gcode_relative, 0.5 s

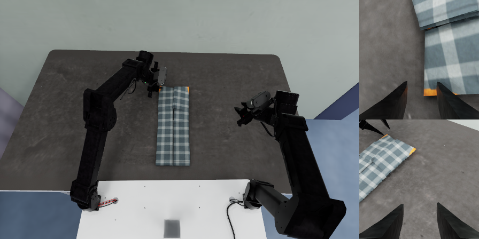R 316 -267 189, 66 45 -59, 56 -83 -1, 36. L 548 58 47, 33 -43 -84, -87 20 -45, 31. Camera -98 -17 832, 49 -2 -87, -1 -100 1

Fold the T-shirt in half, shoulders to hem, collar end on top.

T1 G91 G1 X0.0 Y0.0 Z0.0 A0.0 B0.0 C0.0 S36.1
T2 G91 G1 X3.3 Y-5.6 Z-12.9 A0.0 B0.0 C0.0 S27.2
